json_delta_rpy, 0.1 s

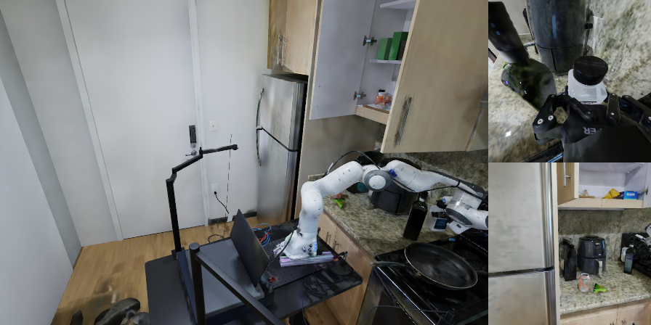R 673 -304 174, 46 74 -50, 85 -52 1, 73. Camera -820 -911 1013, 38 83 -41, 91 -41 0

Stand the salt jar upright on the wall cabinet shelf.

{"arm": {"grip": 0.38}}
